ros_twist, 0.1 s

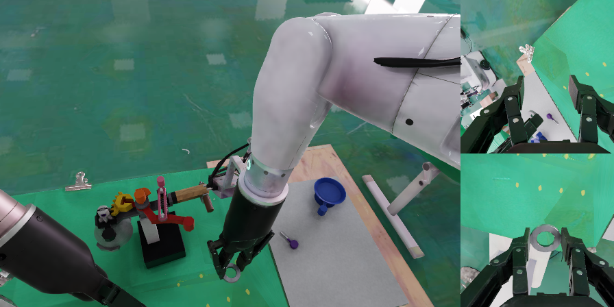R 396 -128 213, -12 15 -98, 19 -97 -17, 37. L 328 23 261, -36 -54 -76, 49 58 -65, 53. Camera 220 -48 763, 63 -19 -75, -20 -98 7

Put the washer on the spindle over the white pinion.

right_twist: {linear: {x: 0.000, y: 0.000, z: 0.000}, angular: {x: 0.00, y: 0.00, z: 0.00}}
right_gripper: {position: 0.024}
left_twist: {linear: {x: -0.001, y: -0.049, z: 0.002}, angular: {x: -0.09, y: 0.44, z: 0.60}}
left_gripper: {position: 0.054}
